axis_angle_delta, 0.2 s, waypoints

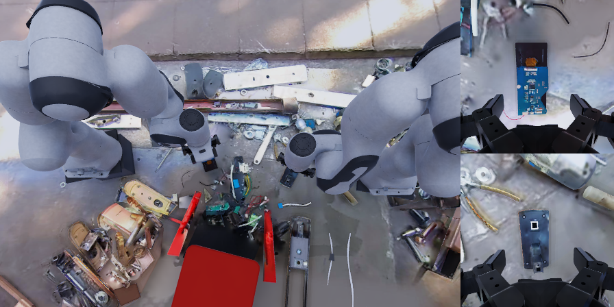R -3 -223 100, 0 -16 -99, -44 -89 14, 85. L 54 144 85, 0 0 -100, -38 93 0, 85. Camera -224 18 1141, 25 1 -97, 6 -100 0

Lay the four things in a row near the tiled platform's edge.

right position: -0.4 -0.2 -3.5; rotation: 0.98 -0.11 -0.17 3.0
left position: -0.1 -0.8 -3.5; rotation: -0.57 0.23 0.79 0.6
